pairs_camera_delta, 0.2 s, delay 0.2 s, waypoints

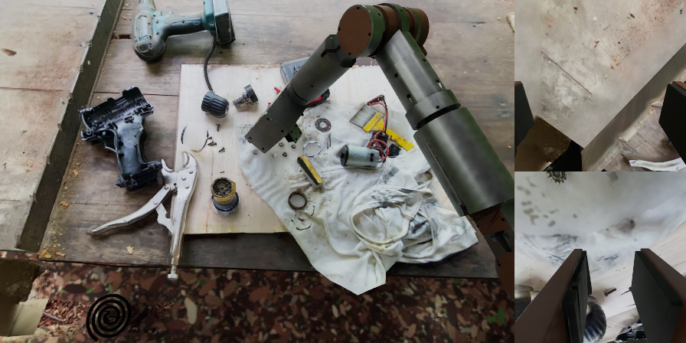R 8 -74 627, -39 31 87, -51 71 -48, 24. L -479 -25 478, -2 13 99, 75 -66 11, 72. Camera 599, 2 -40 -91

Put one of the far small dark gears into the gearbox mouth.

R: position x=+30 y=-1 z=+23 rotation rx=-4.4 ry=+16.9 rz=-2.6 grip=-1 | L: position x=+0 y=+0 z=+0 rotation rx=+0.0 ry=+0.0 rz=-0.1
